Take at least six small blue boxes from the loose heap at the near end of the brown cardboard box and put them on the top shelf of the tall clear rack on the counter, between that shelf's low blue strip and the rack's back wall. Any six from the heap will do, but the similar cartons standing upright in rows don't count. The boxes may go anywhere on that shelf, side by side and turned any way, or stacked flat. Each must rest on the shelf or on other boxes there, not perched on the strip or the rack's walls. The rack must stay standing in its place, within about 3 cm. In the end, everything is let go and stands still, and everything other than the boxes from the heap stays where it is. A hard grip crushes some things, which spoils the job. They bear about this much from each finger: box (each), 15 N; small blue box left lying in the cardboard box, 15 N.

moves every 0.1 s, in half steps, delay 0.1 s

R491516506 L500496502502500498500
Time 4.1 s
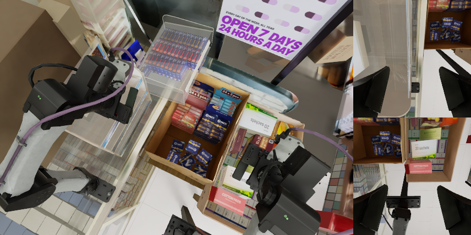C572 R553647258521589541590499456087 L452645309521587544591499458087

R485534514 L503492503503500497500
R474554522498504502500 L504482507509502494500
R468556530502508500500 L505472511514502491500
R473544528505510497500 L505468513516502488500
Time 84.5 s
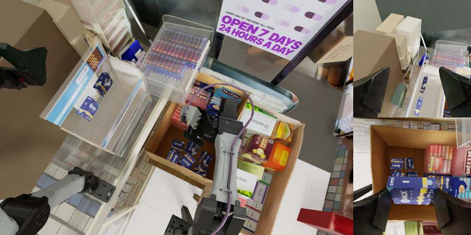C572 R510689303434569530540498591068 L416584320510508599600500490087

R424360517529496539500
R414352519533494540500
R411346525536494543500
R427368524532494536500
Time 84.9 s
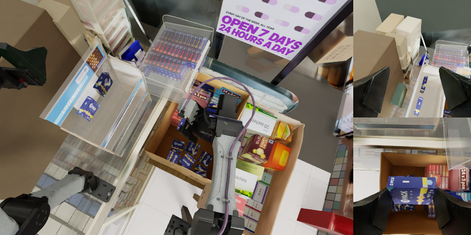C572 R500676305424556534542501591068 L416584320510508599600500490087

R419350532539494537500
R412338536543494540500
R424356529542494534500
R412348529545492537500
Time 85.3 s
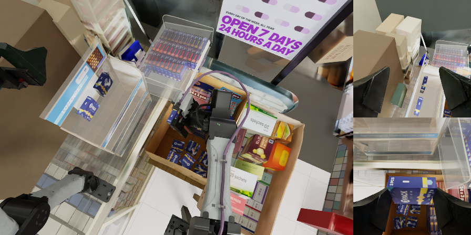C572 R490664310418542539542500591068 L416584320510508599600500490087

R404350531544492542500
R421378521536492533500
R407374524539490537500
R400364528543492540500
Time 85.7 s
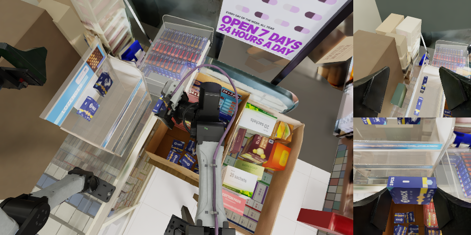C572 R480655314413528542543499590068 L416584320510508599600500490087

R418378520542492532500
R418384518540492526500
R427398524535496519500
R421410532532500517500
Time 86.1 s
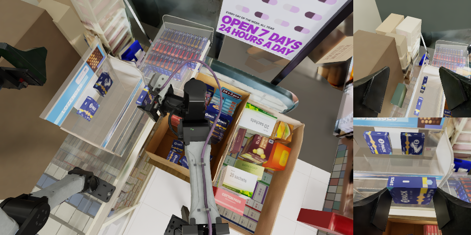C572 R467645318409512541541497591068 L416584320510508599600500490087

R437426528528500514500
R435432531527502511500
R434432535526502509500
R428430538528504508500
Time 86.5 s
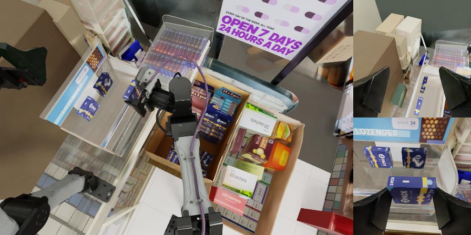C572 R456643323409509541540497591068 L416584320510508599600500490087

R417442534524502507500
R415452535520502506500
R439452532520504506500
R445466528513504505500
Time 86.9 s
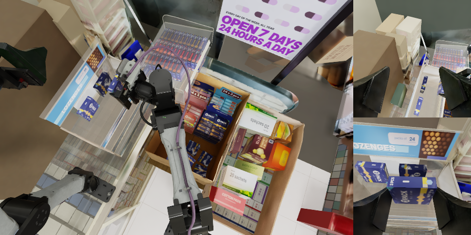C572 R443642328408507539539494592068 L416584320510508599600500490087

R448482524509504504500
R455498520503504503500
R464512512498502500500
R477502505
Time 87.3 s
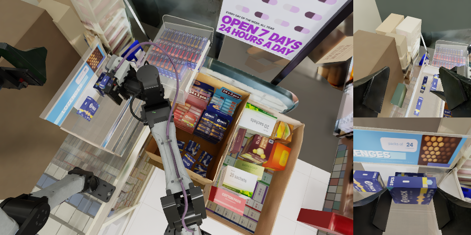C572 R437648331409511540540497592068 L416584320510508599600500490087

R487492505505502503500
R490484502507500505500
R490484500507500505500
R489488498507500505500
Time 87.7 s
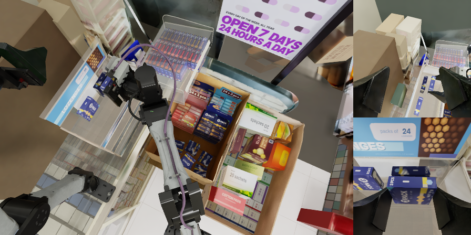C572 R437651332410514541541500591068 L416584320510508599600500490087

R489492498505500503500
R489496498
R489502498503498503500
R489502498
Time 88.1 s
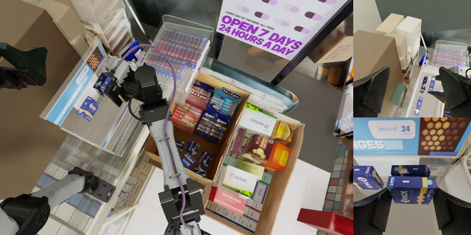C572 R437652332410515541541501591068 L416584320510508599600500490087

R489504498503498503500
R489502496
R489496496
R489492496505498503500
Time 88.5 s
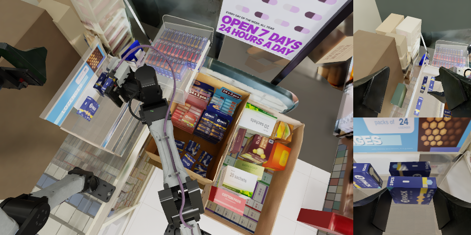C572 R437655332410516540541503591068 L416584320510508599600500490087

R489488496507498505500
R489484496507498505500
R489482498509498504500
R489482498509498504500
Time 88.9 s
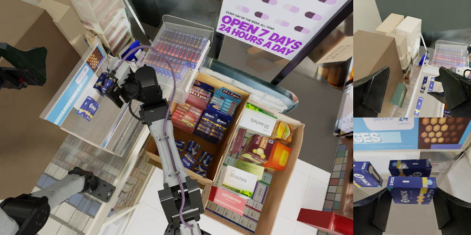C572 R437656332410517540541504591068 L416584320510508599600500490087

R489482498509498504500
R489484498509498504500
R492484500509500504500
R496484501507500503500
R500484502507500503500
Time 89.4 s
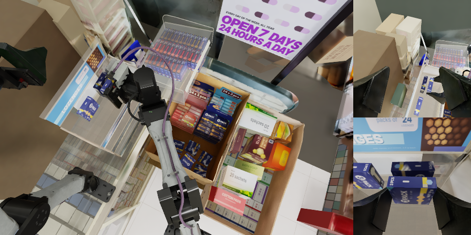C572 R435656332409515540541503591068 L416584320510508599600500490087

R502484502
R502486502
R502490500
R504492499
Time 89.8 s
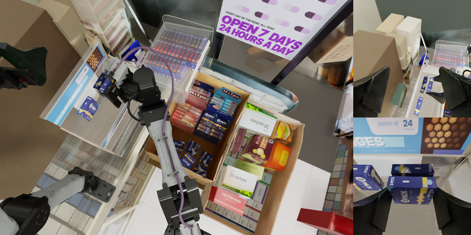C572 R435655332409514540541501591068 L416584320510508599600500490087

R504494499
R504494499
R504494499
R504494499
R502494498
R502494498
R502494498
R502494498
R500494498
R500496498
R502494498500500500520
R502496498500500500520
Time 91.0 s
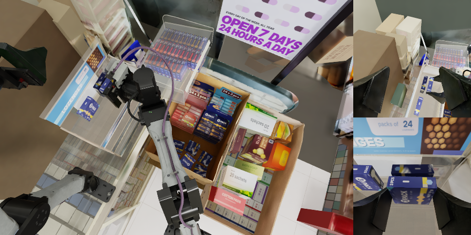C572 R435655332409514540541501591071 L416584320510508599600500490087

R502496498500500500514
R500496498
R500496498
R500496498
R502496498
R502496498
hold
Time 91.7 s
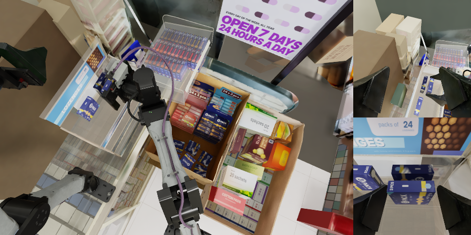C572 R435654332409514540541501591087 L416584320510508599600500490087

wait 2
R500504500
R500504500
R500504500
R500504500
R500504500
R500504500
R500504500
R500504500
R505488497
R511472494
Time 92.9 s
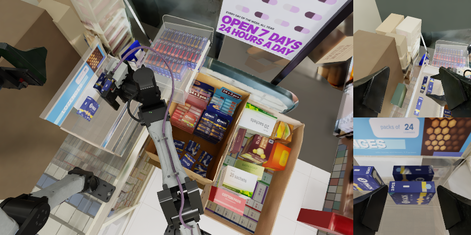C572 R435654332409514540541501591087 L416584320510508599600500490087

R529452483
R547432473
R571426468507500503500
R584438463507500503500
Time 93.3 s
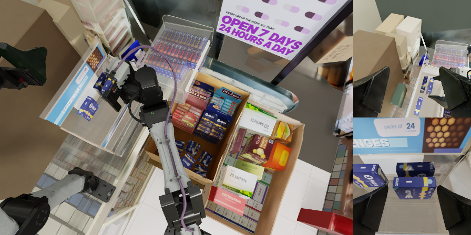C572 R441648329410515541542503591087 L416584320510508599600500490087

R582468462
R578504463493500497500
R576524463485504497500
R570530464483506496500
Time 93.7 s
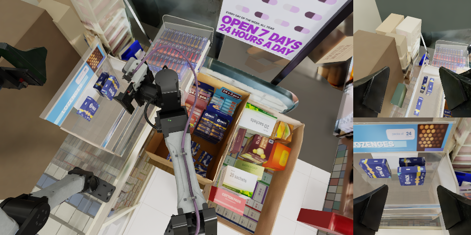C572 R454642323411514544545504589087 L416584320510508599600500490087

R572530464479514496500
R574530463476518495500
R557530469479516496500
R560542475474522495500
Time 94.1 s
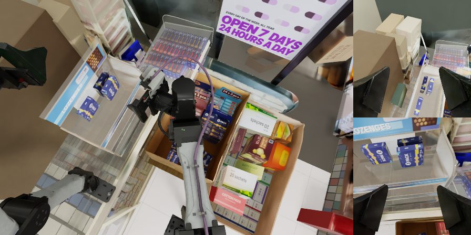C572 R464645318415519548551511585087 L416584320510508599600500490087

R562556476468528495500
R555556482471526496500
R557560481469528497500
R559566479469530497500
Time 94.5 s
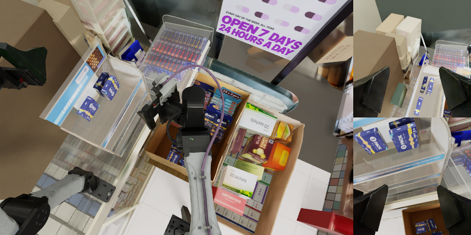C572 R473651313421528555561520577087 L416584320510508599600500490087

R550558483471526496500
R550564483469528497500
R550570483469530497500
R543566482471528496500
